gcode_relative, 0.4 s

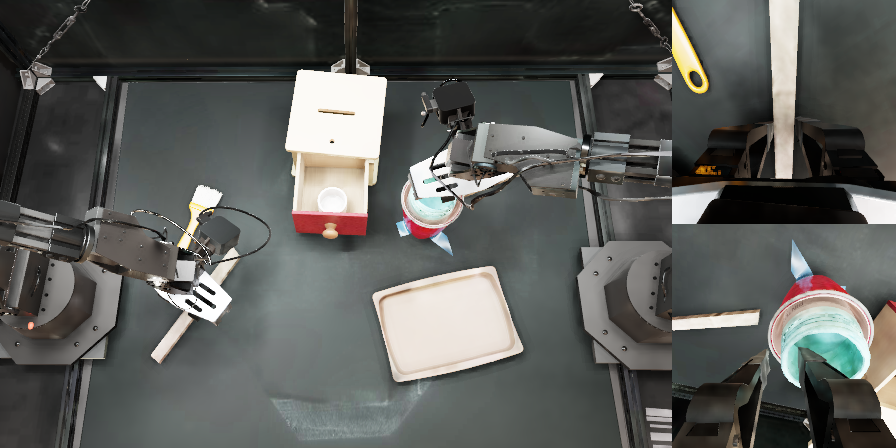R 146 -158 138, 22 0 -98, -26 96 -6, 21. L -8 246 13, -1 1 -100, -55 -84 0, 18. Camera -202 0 959, 33 2 -94, 1 -100 -2

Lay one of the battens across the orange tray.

T1 G91 G1 X5.6 Y-8.3 Z37.7 A0.1 B1.0 C-6.2 S22.5
T2 G91 G1 X-1.1 Y-15.4 Z40.7 A0.7 B-0.5 C-5.8 S0.0
